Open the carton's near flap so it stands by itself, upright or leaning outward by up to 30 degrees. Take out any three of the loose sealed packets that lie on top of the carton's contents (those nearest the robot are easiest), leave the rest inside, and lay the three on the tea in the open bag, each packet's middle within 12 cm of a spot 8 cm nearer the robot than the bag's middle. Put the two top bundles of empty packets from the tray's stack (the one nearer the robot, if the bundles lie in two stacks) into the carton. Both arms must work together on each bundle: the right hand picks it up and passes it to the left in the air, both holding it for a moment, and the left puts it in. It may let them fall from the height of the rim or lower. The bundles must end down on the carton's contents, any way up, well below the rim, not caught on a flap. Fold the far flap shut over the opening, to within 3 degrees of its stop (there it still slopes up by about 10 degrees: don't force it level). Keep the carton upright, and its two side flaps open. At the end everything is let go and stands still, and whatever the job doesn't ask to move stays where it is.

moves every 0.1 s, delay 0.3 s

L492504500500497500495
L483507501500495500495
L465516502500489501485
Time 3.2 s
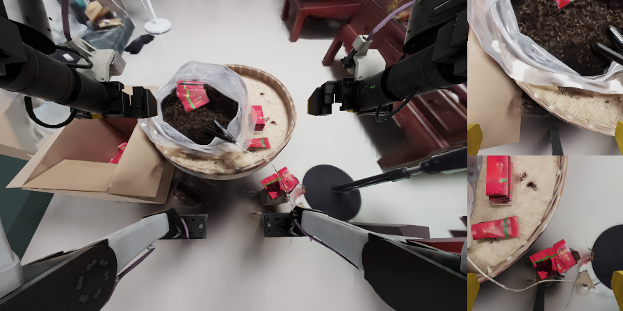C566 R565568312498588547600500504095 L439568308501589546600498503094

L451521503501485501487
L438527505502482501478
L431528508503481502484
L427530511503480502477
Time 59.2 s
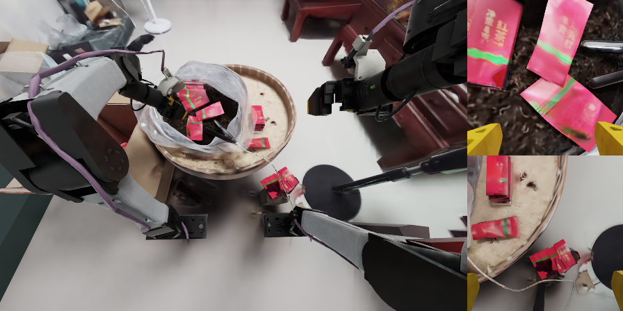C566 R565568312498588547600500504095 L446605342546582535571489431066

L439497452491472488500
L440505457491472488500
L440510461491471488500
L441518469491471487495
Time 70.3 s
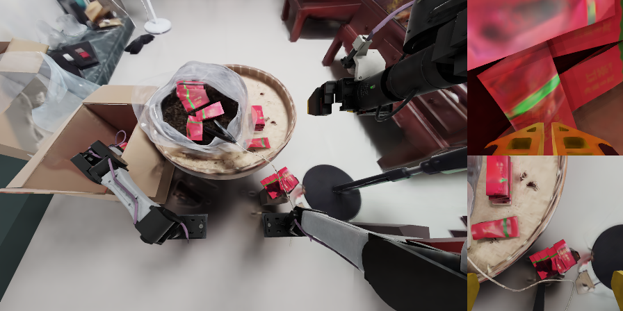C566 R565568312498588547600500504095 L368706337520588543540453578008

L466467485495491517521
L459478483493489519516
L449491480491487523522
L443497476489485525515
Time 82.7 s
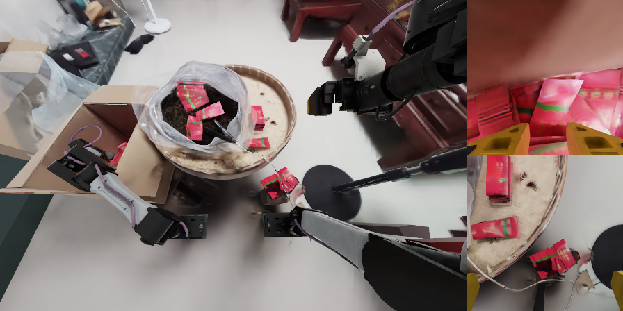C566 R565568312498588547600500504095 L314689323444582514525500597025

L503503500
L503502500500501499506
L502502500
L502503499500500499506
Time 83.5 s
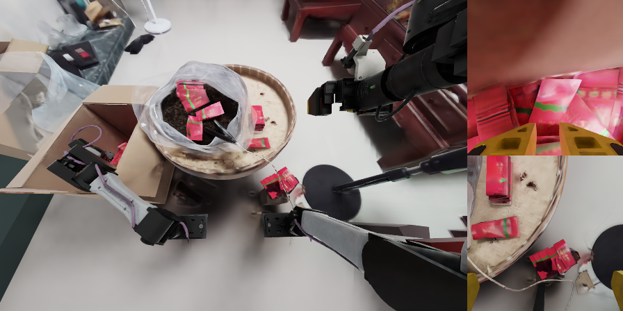C566 R565568312498588547600500504095 L315689324445582515525499597015

L500500499499500500506
L499499500500500501506
hold
L499499500500500501506
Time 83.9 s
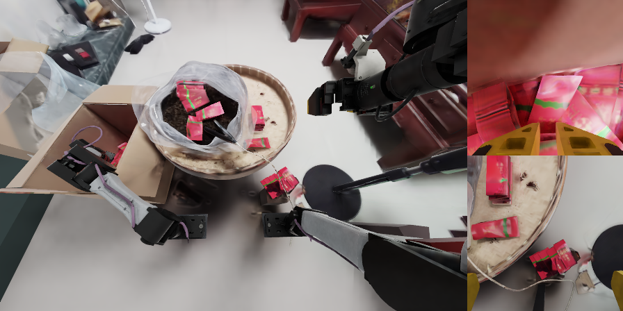C566 R565568312498588547600500504095 L315690323445582515525499597010

L497497500
L497497501500500501506
L497497501500500501506
L497497501
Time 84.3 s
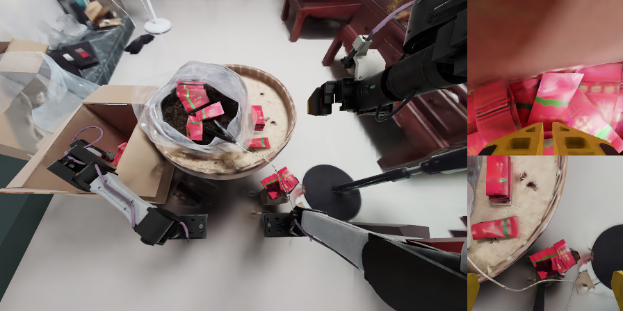C566 R565568312498588547600500504095 L316690323446583515525500597006

L497497501500500501506
L497497501
L497497501500500501506
L498497501
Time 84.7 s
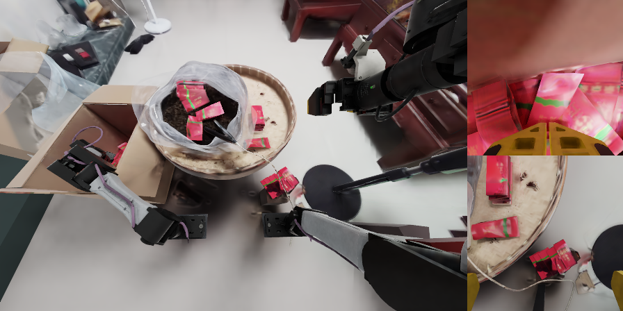C566 R565568312498588547600500504095 L316690323446583515526500597001

hold
hold
hold
L511499496499501497528
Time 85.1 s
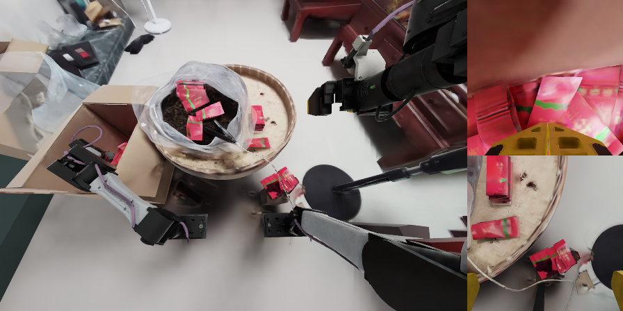C566 R565568312498588547600500504095 L315689323445582515526500597000

L521497493498503494528
L531496490498504492535
L533493492499506492520
L523496497500505494510
L521499498501505494520
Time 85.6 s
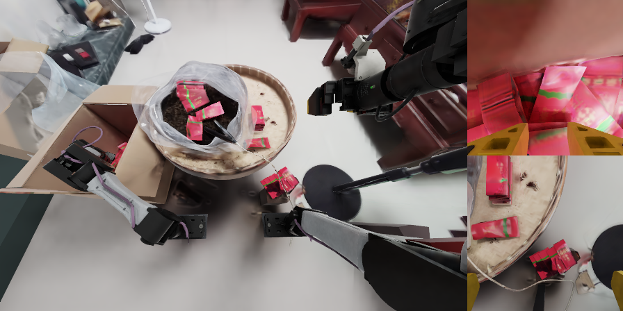C566 R565568312498588547600500504095 L318689321448584513526501597032

L522502498501504494520
L527504495500504492510
L521503497500504494500
L517501500500504495519
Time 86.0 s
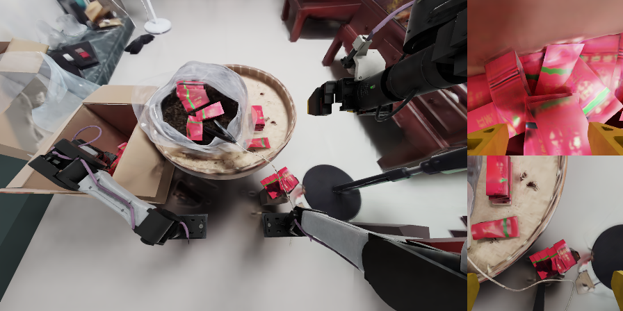C566 R565568312498588547600500504095 L324685318452587513529502596061

L518502499500503495519
L519503499500503494510
L520504498500503493500
L520504498500503494500
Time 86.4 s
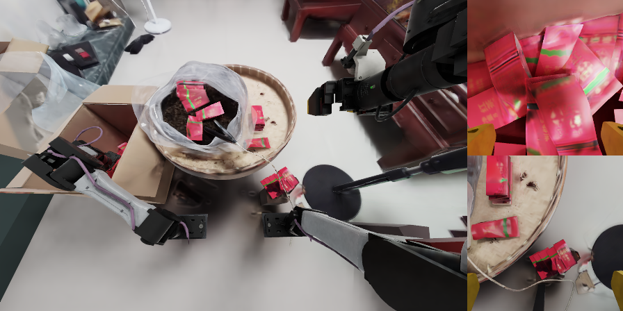C566 R565568312498588547600500504095 L328685317456589513532502595080

L521505497499503493500
L521505497499503493500
L517505499500503494500
L516506499500502495500
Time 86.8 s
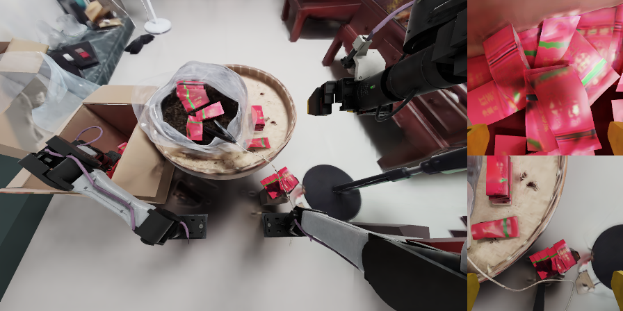C566 R565568312498588547600500504095 L331684316458590513533501594084

L514507499500502495500
L513507499500502496500
L512506500500502496500
L512506500500501496500
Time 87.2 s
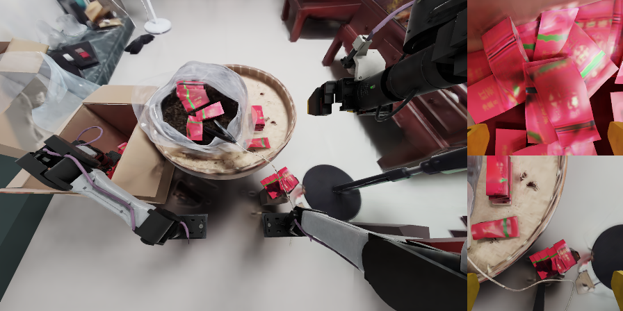C566 R565568312498588547600500504095 L332684316460590514534501594084

L510505500500501497500
L507503500
L504501499
hold
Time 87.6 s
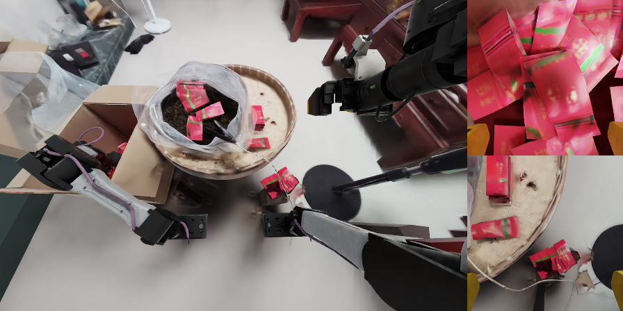C566 R565568312498588547600500504095 L334685315461591514535501594084

hold
hold
hold
hold
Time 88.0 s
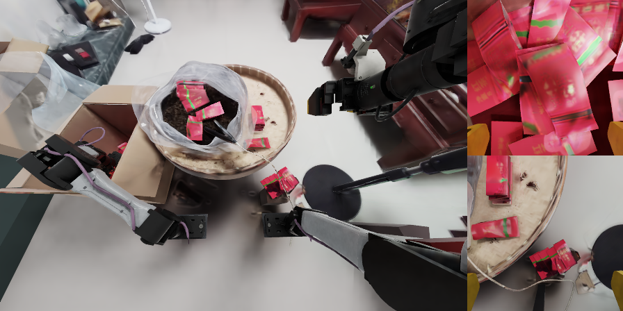C566 R565568312498588547600500504095 L336685316463592514536500593084

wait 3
L500504499500500499495
L500507498499501498495
L500509497499501497491
L500512498499502497491
L500513499499502498491
